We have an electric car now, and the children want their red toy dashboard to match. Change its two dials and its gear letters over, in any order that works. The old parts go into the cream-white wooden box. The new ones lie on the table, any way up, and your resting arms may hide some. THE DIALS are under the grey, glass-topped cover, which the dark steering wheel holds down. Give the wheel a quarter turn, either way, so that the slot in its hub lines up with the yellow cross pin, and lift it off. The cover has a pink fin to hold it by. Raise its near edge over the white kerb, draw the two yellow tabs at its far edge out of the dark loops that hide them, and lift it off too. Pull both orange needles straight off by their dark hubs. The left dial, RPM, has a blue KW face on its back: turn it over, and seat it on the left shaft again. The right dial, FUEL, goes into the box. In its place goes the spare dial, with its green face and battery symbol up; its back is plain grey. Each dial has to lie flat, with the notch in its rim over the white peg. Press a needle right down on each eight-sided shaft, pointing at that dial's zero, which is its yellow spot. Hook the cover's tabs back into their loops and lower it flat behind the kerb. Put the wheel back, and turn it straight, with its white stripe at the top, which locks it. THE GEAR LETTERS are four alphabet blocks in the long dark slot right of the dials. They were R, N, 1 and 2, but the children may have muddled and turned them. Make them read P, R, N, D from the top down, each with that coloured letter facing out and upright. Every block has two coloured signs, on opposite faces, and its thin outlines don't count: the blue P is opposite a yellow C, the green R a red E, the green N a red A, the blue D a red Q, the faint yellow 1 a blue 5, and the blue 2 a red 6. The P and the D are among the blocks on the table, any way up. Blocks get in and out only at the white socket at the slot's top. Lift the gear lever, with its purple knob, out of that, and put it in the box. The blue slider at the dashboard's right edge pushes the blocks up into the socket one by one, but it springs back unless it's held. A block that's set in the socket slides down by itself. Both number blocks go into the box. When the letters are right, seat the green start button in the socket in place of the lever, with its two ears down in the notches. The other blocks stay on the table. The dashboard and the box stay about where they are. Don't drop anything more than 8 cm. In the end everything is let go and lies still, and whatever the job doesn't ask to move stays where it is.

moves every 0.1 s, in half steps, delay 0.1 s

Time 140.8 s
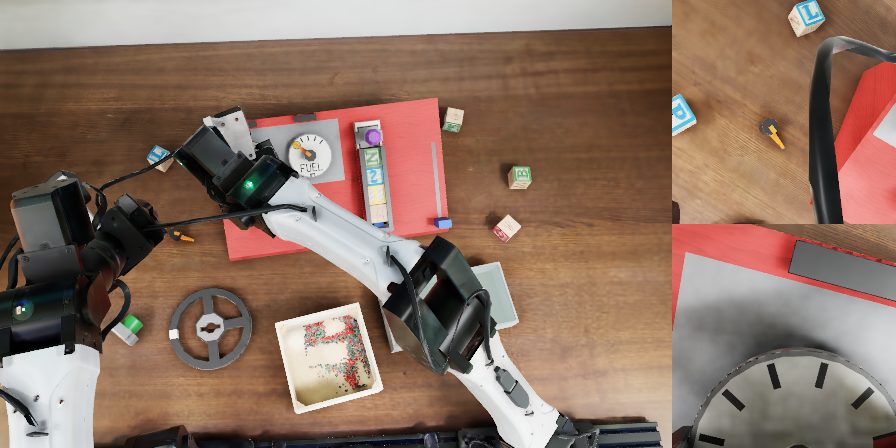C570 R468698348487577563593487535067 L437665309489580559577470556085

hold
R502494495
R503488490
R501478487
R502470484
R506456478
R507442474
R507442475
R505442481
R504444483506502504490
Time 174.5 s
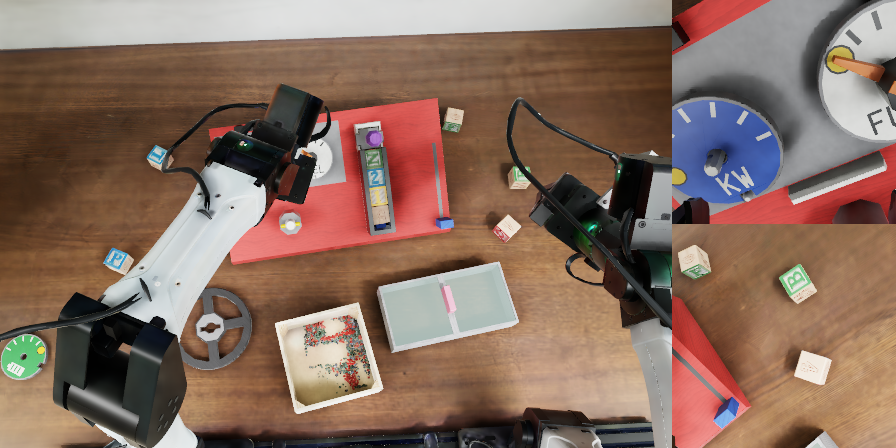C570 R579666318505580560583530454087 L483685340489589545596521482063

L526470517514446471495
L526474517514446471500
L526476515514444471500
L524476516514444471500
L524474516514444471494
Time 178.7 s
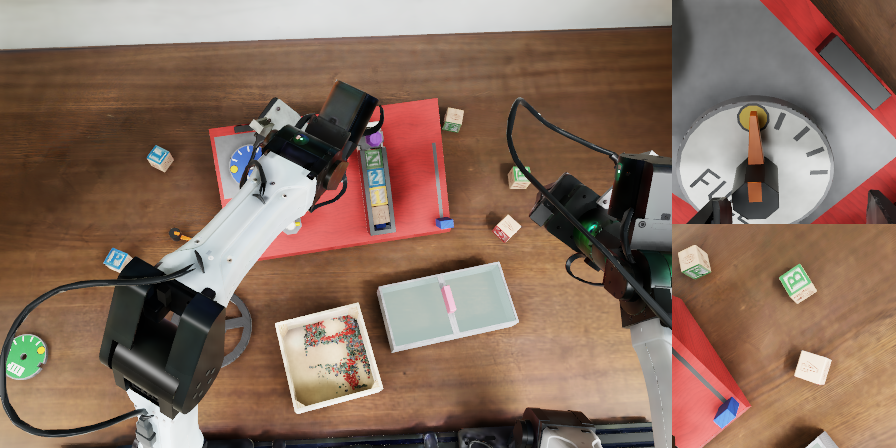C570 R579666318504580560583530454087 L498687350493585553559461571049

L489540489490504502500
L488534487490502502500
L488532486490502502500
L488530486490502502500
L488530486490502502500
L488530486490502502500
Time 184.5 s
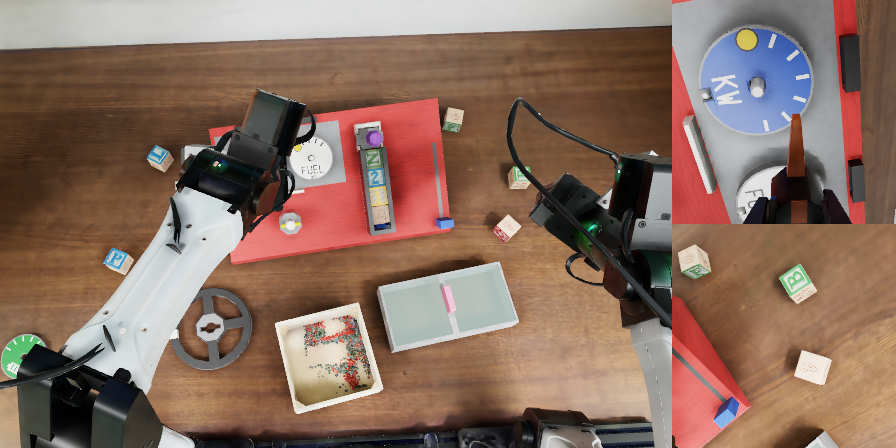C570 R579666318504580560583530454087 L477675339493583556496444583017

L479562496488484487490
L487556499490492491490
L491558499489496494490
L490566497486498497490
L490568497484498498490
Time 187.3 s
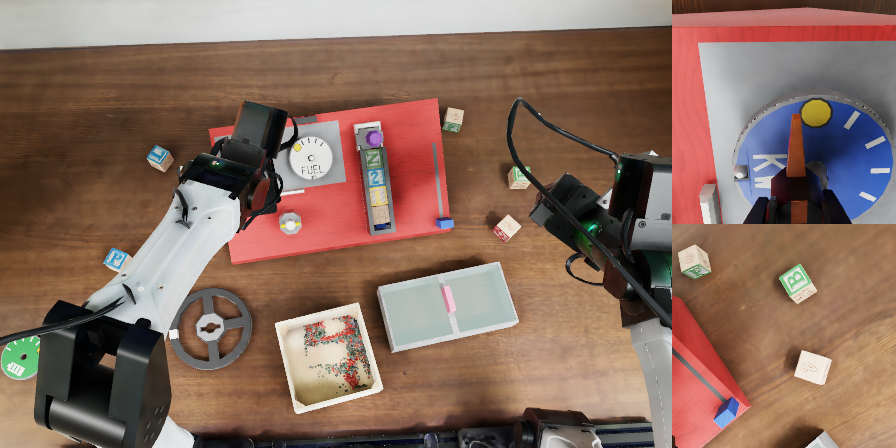C570 R579666318504580560583530454087 L472691342492587549484450585017

L502488510
L502488510
L502488510
L502490510
L502488510
L502490510
L501490508
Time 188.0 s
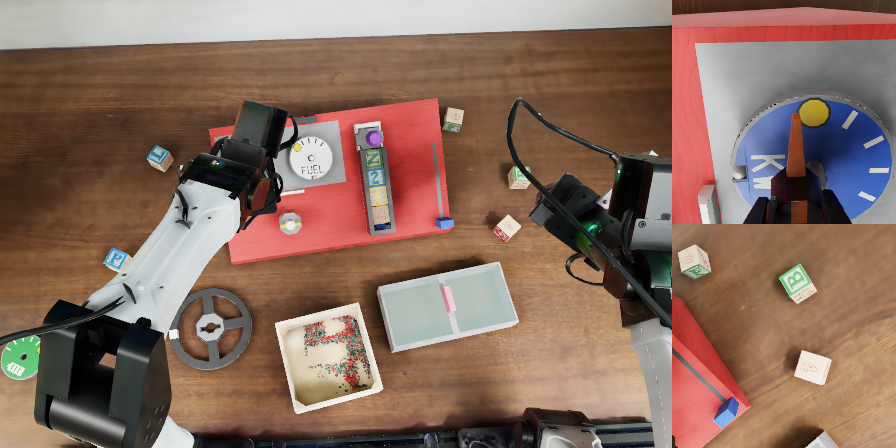C570 R579666318504580560583530454087 L472690342492587549485450585017

L500492506
L500494504
L501496502
hold
hold
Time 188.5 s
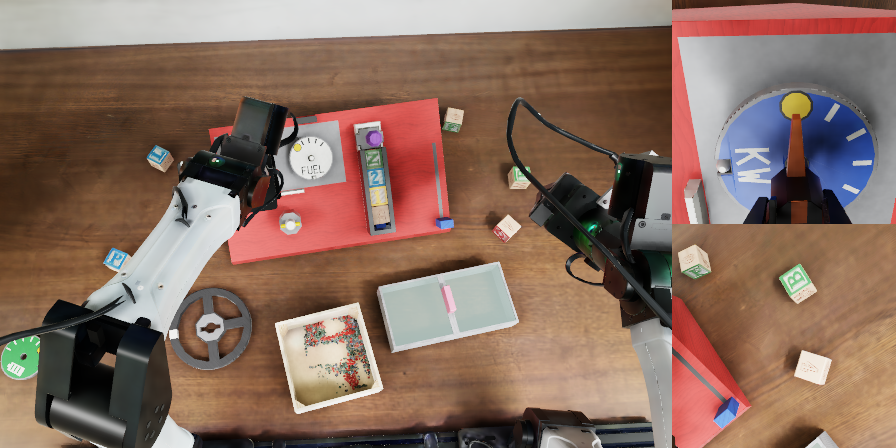C570 R579666318504580560583530454087 L473689343493586550485449585017

hold
L500500500
L501502502
L499504503
L500506504
L500506504
L498508505
L498508505
L497508503
L498506501
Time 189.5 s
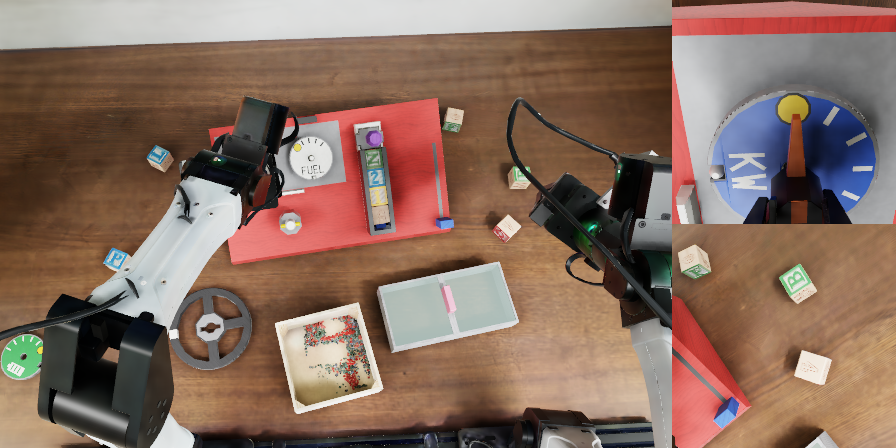C570 R579666318504580560583530454087 L473690344493586551485449584017

L498506501
L498504501
L497504499
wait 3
L499508503
L499512507
L499514507
L498512505
L499508503
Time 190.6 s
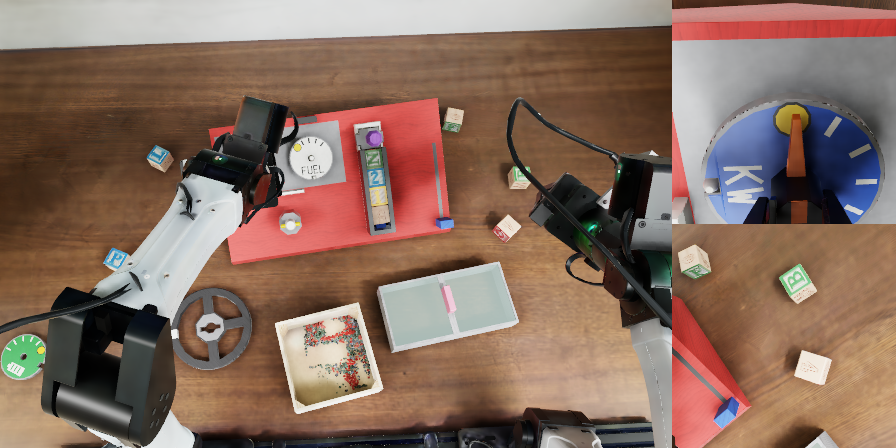C570 R579666318504580560583530454087 L473692345492586551485449585017

L499506503
L499506503
L499506503
L499506503
L499506503
L499506503
L499506503
L499506503
L499506503
L499506503
L499506503
L499506503499500498521
L499506503499500498521
L500506500499500498516
L506496493
L506496493
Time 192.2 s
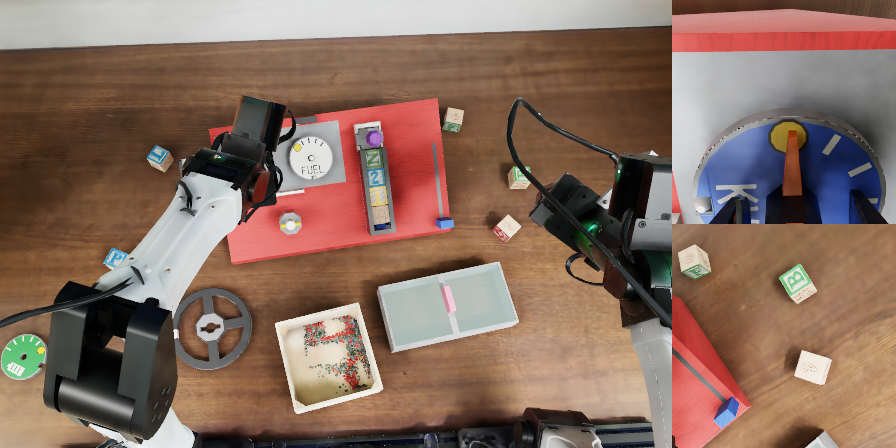C570 R579666318504580560583530454087 L472693347492586551484449584036

L507496495
L507496495
L505496496
L504486490
L506478483
L505466481
L503454481
L506456489508500499500
L507464497508500499500
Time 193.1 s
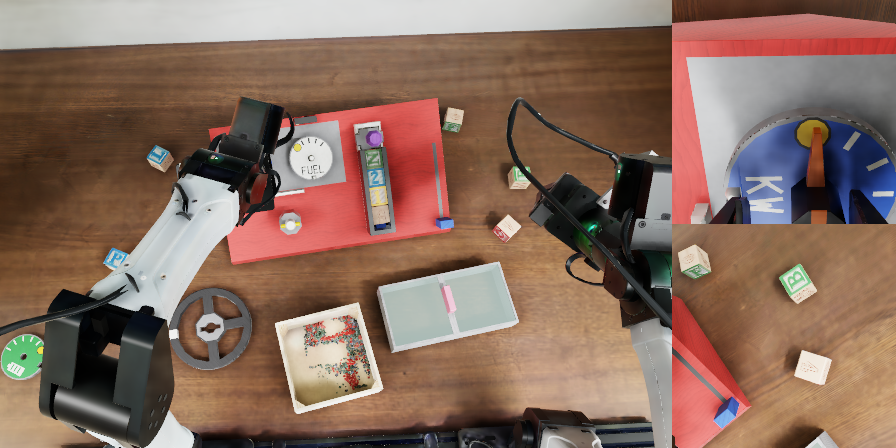C570 R579666318504580560583530454087 L471692343492587548485451586036

L508476499506500500500
L506480500
L506480498
L506480500
L504480498
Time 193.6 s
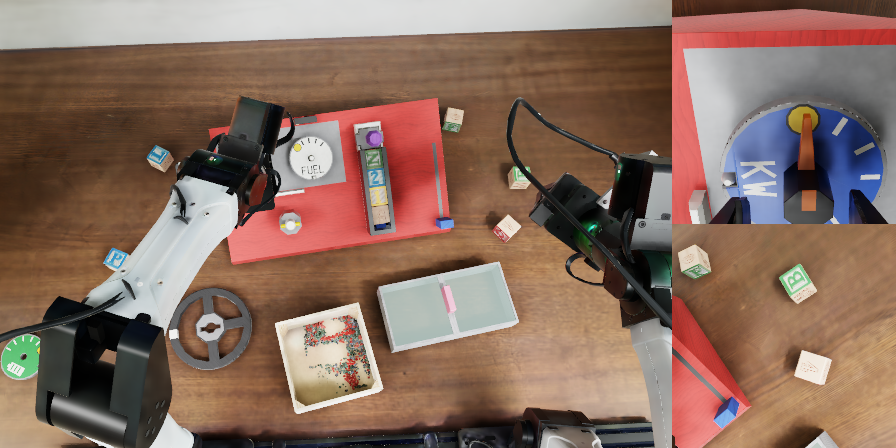C570 R579666318504580560583530454087 L472690343493587549485450586036

L500486500
L498490501
L496496502
L496498502
L496498502
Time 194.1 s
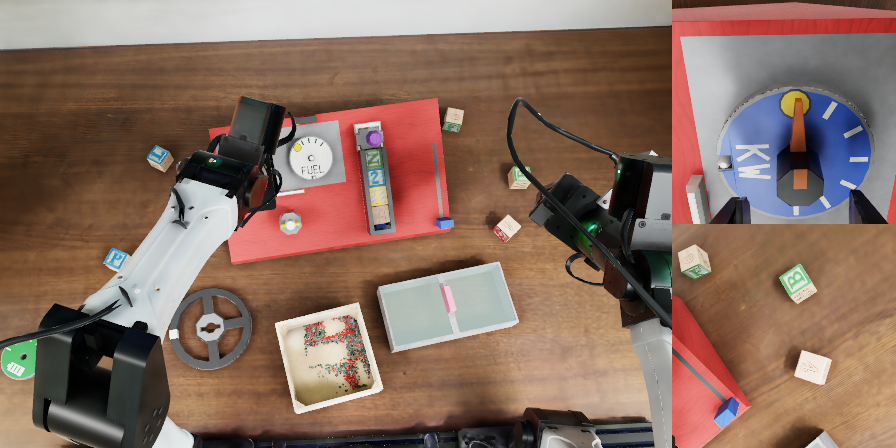C570 R579666318504580560583530454087 L473688343493586550485449585036

L499498503
hold
hold
hold
L501498502500500500463
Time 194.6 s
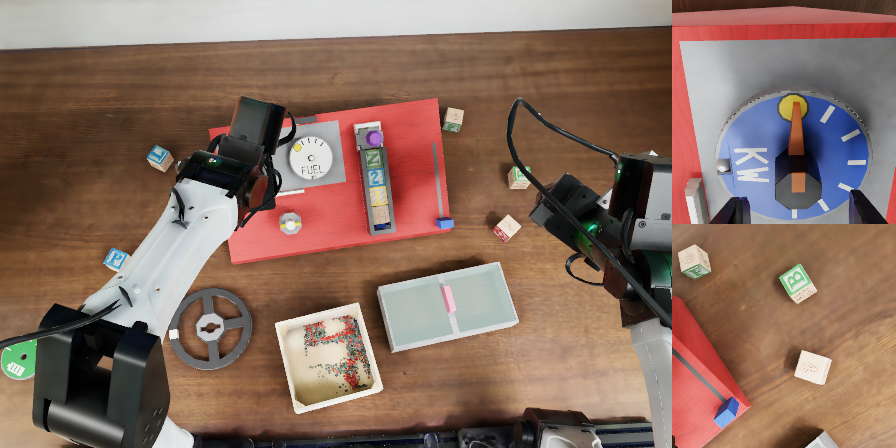C570 R579666318504580560583530454087 L472688343492586551485449585036

L501498502500500500463
L500500500500500500488
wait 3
L498508501
L495512504496502500500
L493514505
L493518509
L496526510
L497526510496504500500
L497526508496504500500
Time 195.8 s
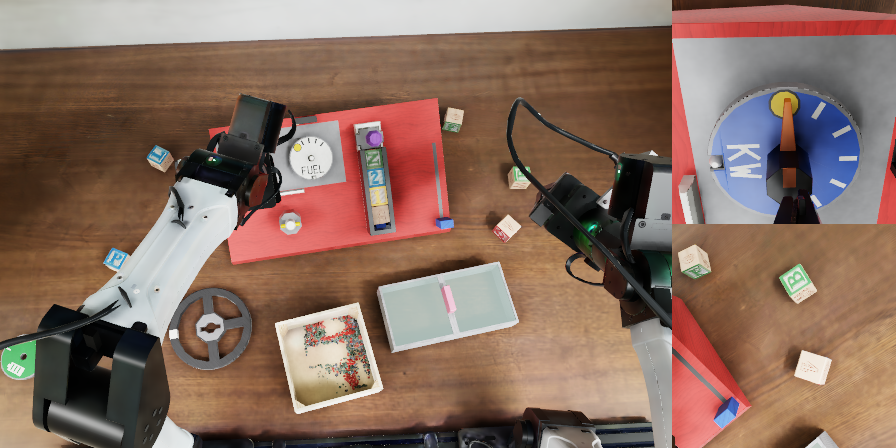C570 R579666318504580560583530454087 L472687343493586551485448584000

L496526506494504500500
L496526506494502500500
L496526506494502500500
L496526506494502500500
L495520504
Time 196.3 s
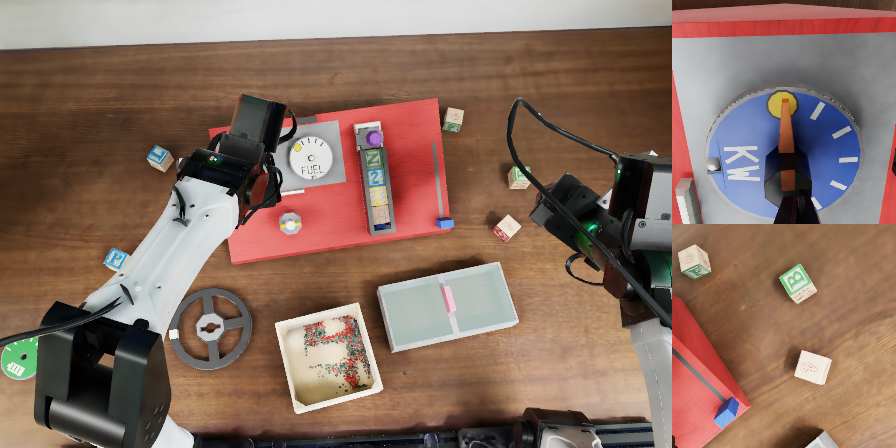C570 R579666318504580560583530454087 L472689344493586551486449585000

L495512504
L497512503
L497512503
L497512503
L497512503
L497512503
L497512503
L497512503
L497512503
L496512502
L503490490496502502514
L511466478497506503505
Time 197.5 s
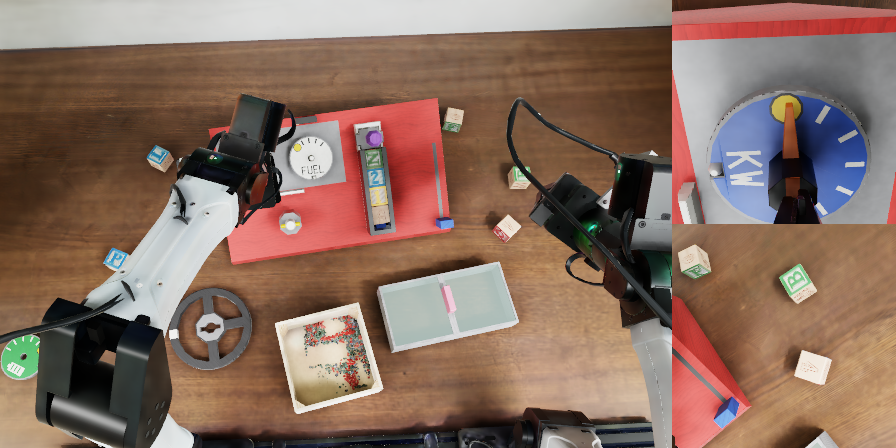C570 R579666318504580560583530454087 L472689344493586550487449585002

L527458481496520512519
L543452489500532517517
L555454497503542523529
L555464497500544526519
L551478499499544530526
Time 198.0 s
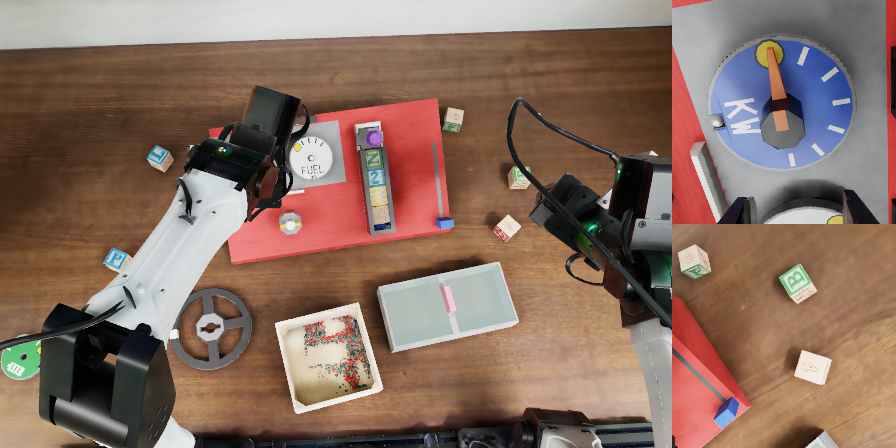C570 R579666318504580560583530454087 L478684342495587548503452588036

L550490501498544533518
L548500502496546534527
L549500504496546534519
L547502505498544533520
L543504504498540531512
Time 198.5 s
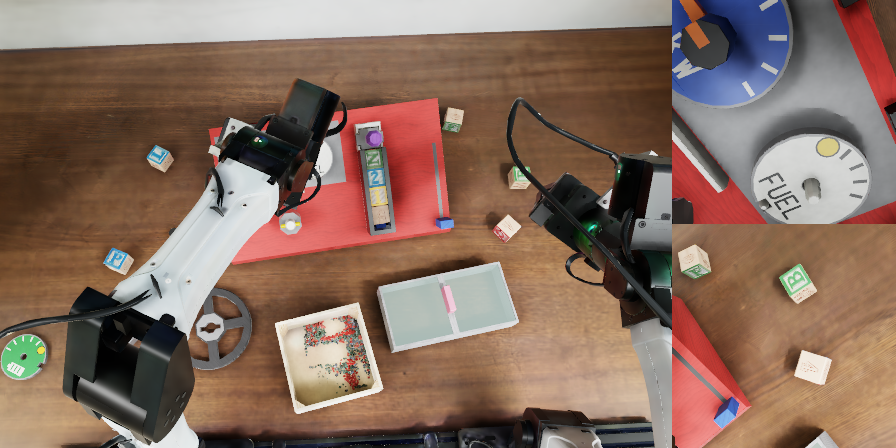C570 R579666318504580560583530454087 L489683344495588548536457583079

L533506502498532527506
L521510504500524522500
L512512504500516515500
L509512507503510512500
L510508509504508509500
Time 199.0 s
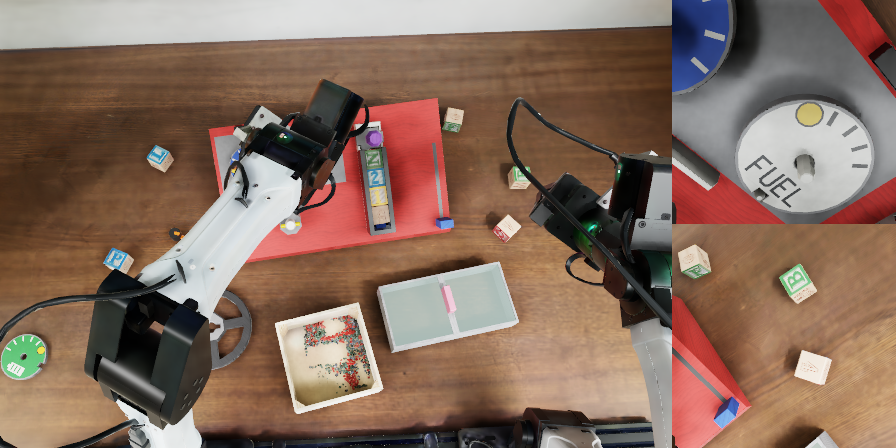C570 R579666318504580560583530454087 L494686346494588547554463576087

L509508507504508509500
L509510505501506508500
L509512505501506508500
L508506503503504507500
L507498501504502505500
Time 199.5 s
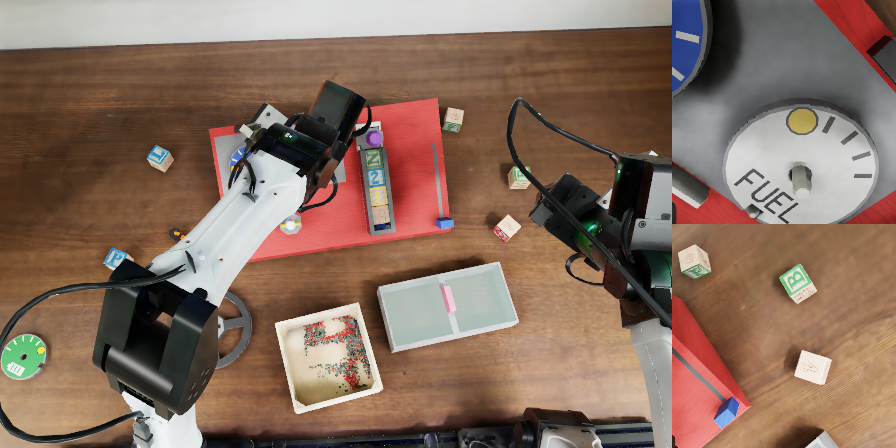C570 R579666318504580560583530454087 L495689348494588547558465574087

L506494500504502505500
L506496498502502506500
L506496498
L506496498
L506496498
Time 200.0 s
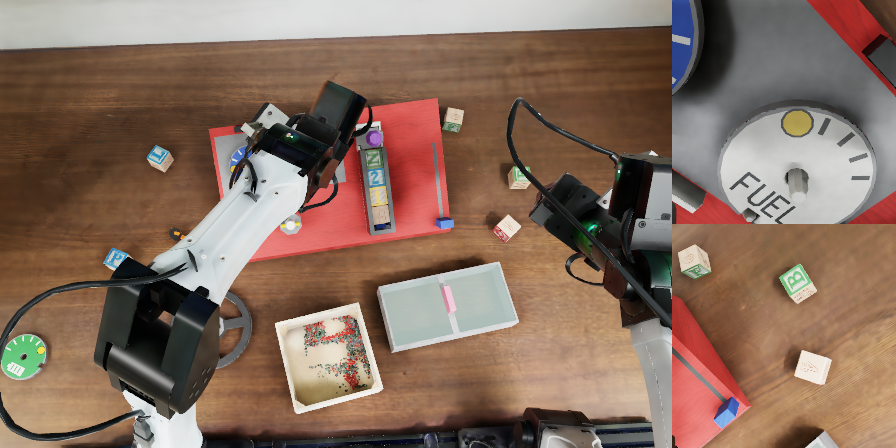C570 R579666318504580560583530454087 L495689348493588548559465573087

L504496498
hold
hold
hold
hold
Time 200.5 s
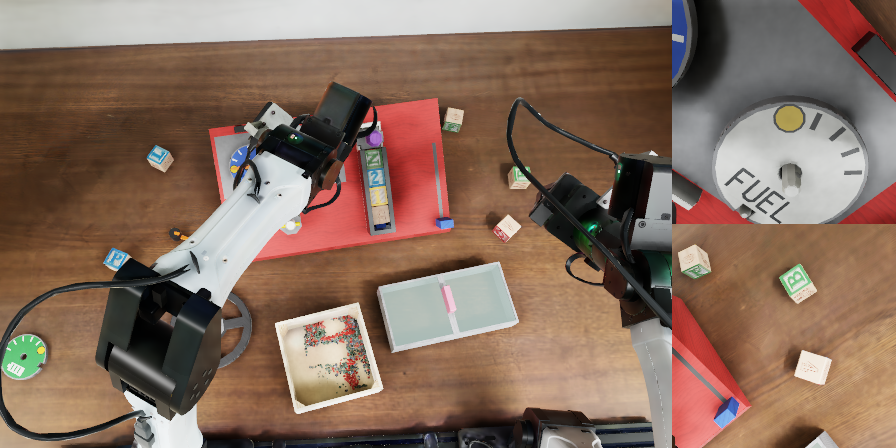C570 R579666318504580560583530454087 L495688348492587549560465572087

hold
L502508499
L504516498
L502526504
L499530509
L496532506
L493532503
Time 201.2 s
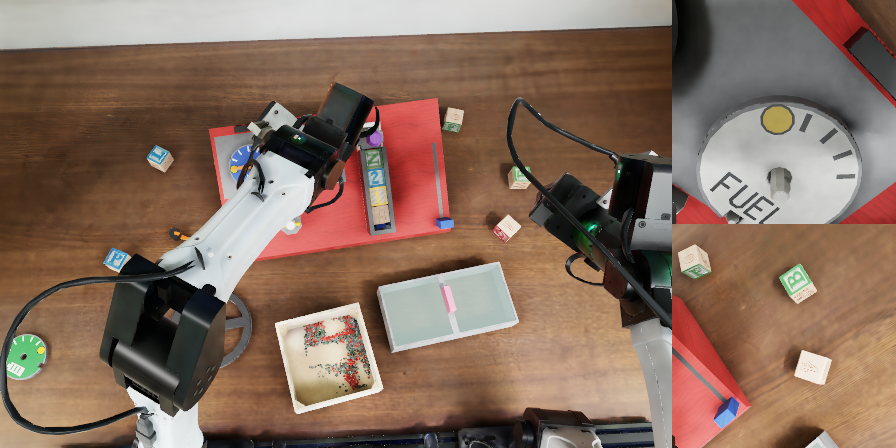C570 R579666318504580560583530454087 L497690349492587550560464572087

L491528504
L489530505
L488530503
L490532502
L490530502
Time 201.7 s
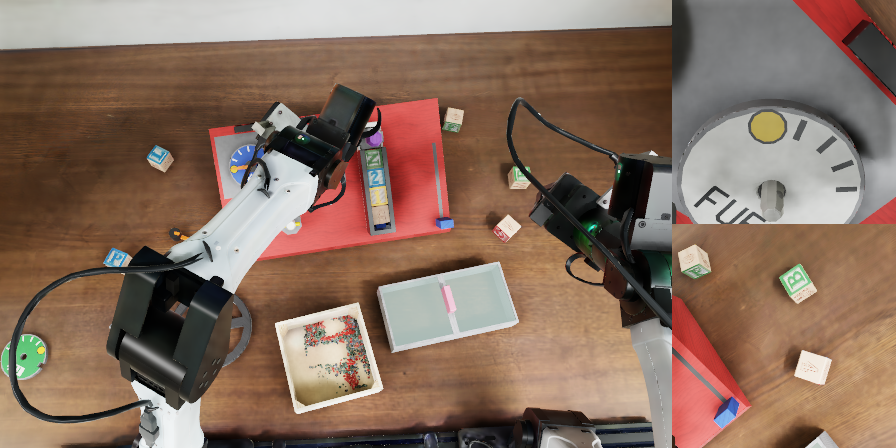C570 R579666318504580560583530454087 L497692351493586550560464571087

L487528499
L486524497
L486522497
L486520497
L486520497
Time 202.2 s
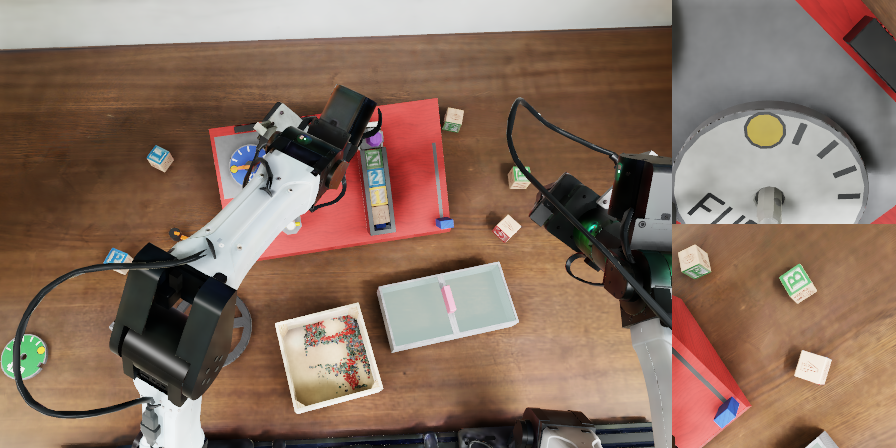C570 R579666318504580560583530454087 L498693351493586550561464571087

L486520497
L487520495
L487518495
L488518496
L487520495
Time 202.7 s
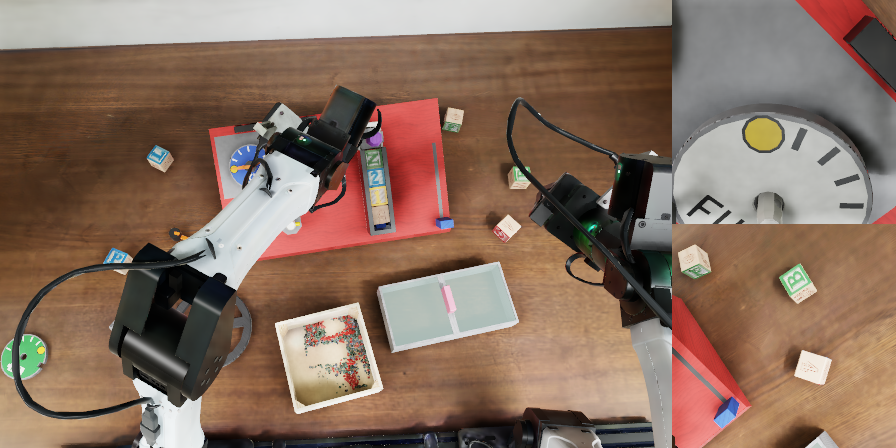C570 R579666318504580560583530454087 L498694351493586550561464571087

L488518496
L487520495
L488518496
L489508489496498500507
L489498483496498500507
L487498479
L485498480
L493486488
L494482491
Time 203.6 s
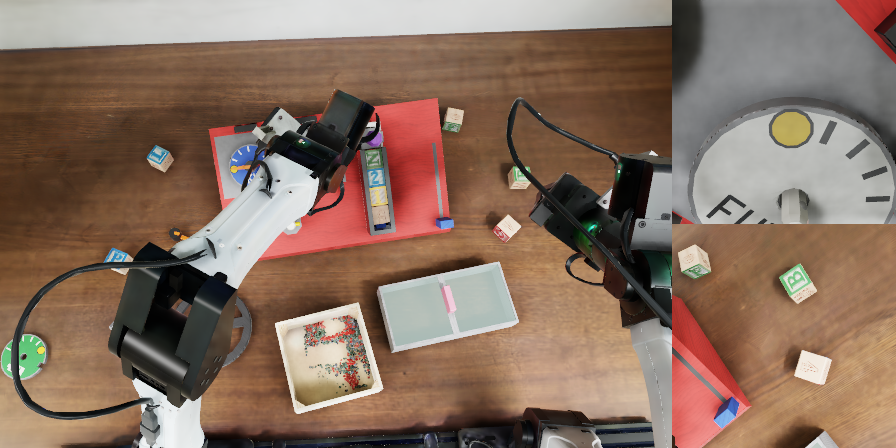C570 R579666318504580560583530454087 L497695350492587548561466571094

L494482491
L494480491
L494482491
L496480495
L497478499
L500482500
